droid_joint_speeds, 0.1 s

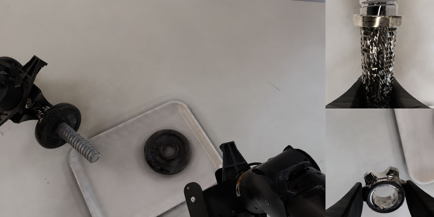R joints 29 94 -51 0 40 -76, 252 -113 60, 15 10 -98, 92 34 17, 46. L joints 2 109 -67 -33 44 -29, 393 256 52, 21 -34 -92, 79 -49 37, 23. Camera 92 -18 647, 48 5 -88, 11 -99 0

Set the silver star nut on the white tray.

[-0.07, 0.23, -0.09, -0.01, 0.12, 0.18, 0.66, 0.00, 0.00, 0.00, 0.01, 0.00, 0.00, 1.00]
